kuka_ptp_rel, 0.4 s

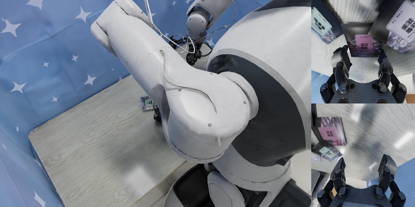R joints 32 -82 -75 -94 55 5 27, 393 -196 77, -1 0 -100, 51 -86 0, 92. L joints -13 -94 55 -105 -28 37 -24, 264 70 19, 16 9 -98, -86 -48 -19, 73. Camera -101 425 833, 45 -37 -81, -63 -78 0

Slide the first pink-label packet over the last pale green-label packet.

R: GRIP(91.8)
L: PTP_REL {A1 -0.76, A2 1.42, A3 1.03, A4 1.62, A5 -0.05, A6 -5.31, A7 -0.09}
L: GRIP(60.0)
